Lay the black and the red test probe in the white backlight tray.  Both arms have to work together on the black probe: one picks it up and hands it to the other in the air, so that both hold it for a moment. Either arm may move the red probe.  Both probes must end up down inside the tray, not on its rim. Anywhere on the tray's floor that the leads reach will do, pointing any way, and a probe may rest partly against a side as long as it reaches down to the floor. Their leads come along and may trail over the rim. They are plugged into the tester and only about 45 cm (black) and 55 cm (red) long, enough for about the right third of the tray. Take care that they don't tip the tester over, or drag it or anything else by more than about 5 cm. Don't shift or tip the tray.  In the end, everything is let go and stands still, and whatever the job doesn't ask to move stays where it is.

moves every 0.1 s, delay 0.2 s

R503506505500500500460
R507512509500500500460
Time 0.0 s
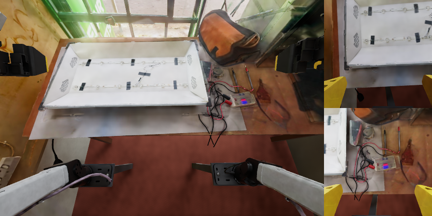C568 R588565307500588547600500500094 L414564303499588548600500502094

R512521517500499500462
R517527522500499500481
R521537529499498501491
R523543533
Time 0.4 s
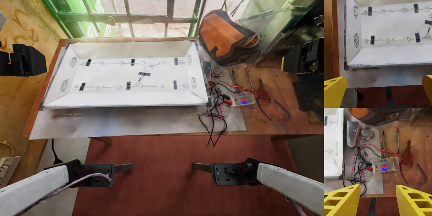C568 R592571312501588547600499499037 L414564303499588548600500502094

R526550537499497501500
R528554539498497501500
R529556539498496502500
R529558539498496502500
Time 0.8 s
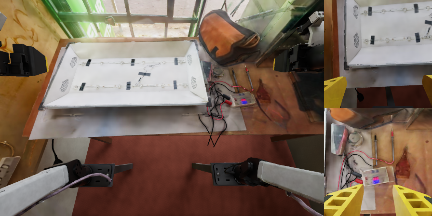C568 R601587325502588547600498499037 L414564303499588548600500502094

R525561534499496502500
R521564530500497502500
R515562521499497502500
R511559514499498503500
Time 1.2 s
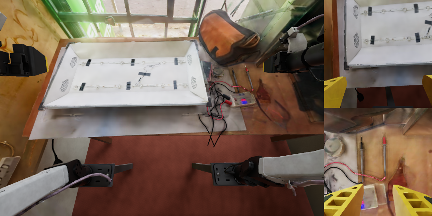C568 R611608338502589546600498501037 L414564303499588548600500502094

R506549508499498503500
R504542505
R502530504
R502522503
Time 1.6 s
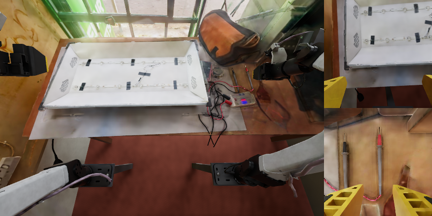C568 R614625342501589545600498502037 L414564303499588548600500502094

R501512502
R501507501
R501504501
R501504501
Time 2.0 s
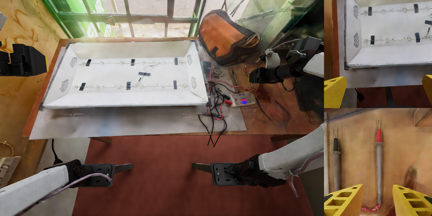C568 R614630343500590544600499502037 L414564303499588548600500502094

R501503501
R501503501
R501503501
R501503501
R501503501
R500503501
R499503500
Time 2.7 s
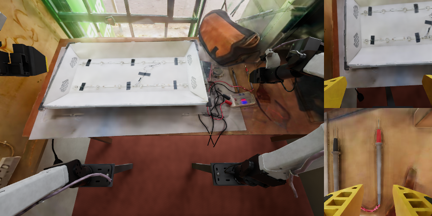C568 R615630343500589545600499502037 L414564303499588548600500502094

R499502500
hold
hold
hold
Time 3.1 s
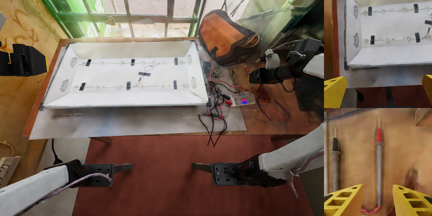C568 R614631343498589545600500503037 L414564303499588548600500502094

R500503502
R500506503
R500506503
R500506504
R500505505
R499505505
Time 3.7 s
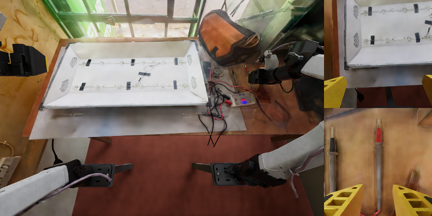C568 R615633343498589545600501503037 L414564303499588548600500502094

R499504506
R499504507
R499503507
R499503507
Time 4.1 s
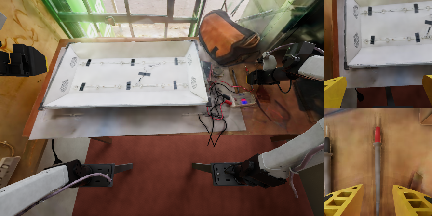C568 R615636344498590544600501503037 L414564303499588548600500502094

R499503507
R499502507
R498503506
R498504505
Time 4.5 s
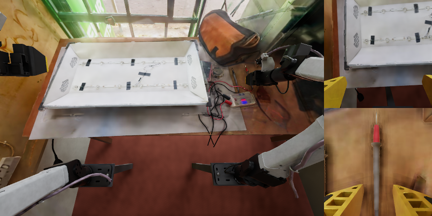C568 R615638345498590544600501503037 L414564303499588548600500502094

R498505504
R498506503
R497506501
R496507500
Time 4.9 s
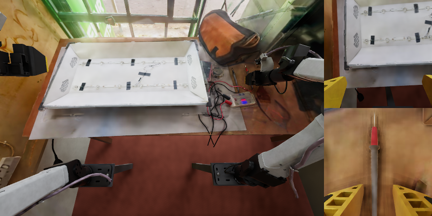C568 R616639346499589546600500503037 L414564303499588548600500502094

R496507499
R500500500500500500500
hold
hold
